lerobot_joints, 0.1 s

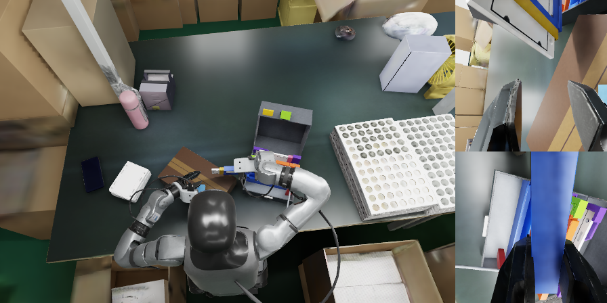R joints -111 -73 82 -30 43 67 49, 285 -135 202, 29 6 -95, 96 -2 29, 17. L joints -7 63 -7 -32 8 -5 -30, 277 82 165, 59 -73 -35, -54 -3 -84, 38. Camera -131 -30 1120, 47 0 -88, -5 -100 -2
{"right_j1.pos": -110.9, "right_j2.pos": -73.2, "right_j3.pos": 81.8, "right_j4.pos": -30.4, "right_j5.pos": 42.8, "right_j6.pos": 66.9, "right_j7.pos": 49.4, "right_grip.pos": 21, "left_j1.pos": -6.7, "left_j2.pos": 62.7, "left_j3.pos": -7.0, "left_j4.pos": -31.6, "left_j5.pos": 8.0, "left_j6.pos": -5.0, "left_j7.pos": -29.8, "left_grip.pos": 47}

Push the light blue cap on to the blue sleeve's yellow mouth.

{"right_j1.pos": -110.9, "right_j2.pos": -73.2, "right_j3.pos": 81.8, "right_j4.pos": -30.4, "right_j5.pos": 42.8, "right_j6.pos": 66.9, "right_j7.pos": 49.4, "right_grip.pos": 0, "left_j1.pos": 4.0, "left_j2.pos": 62.5, "left_j3.pos": -1.2, "left_j4.pos": -26.4, "left_j5.pos": 19.7, "left_j6.pos": -20.6, "left_j7.pos": -16.5, "left_grip.pos": 47}
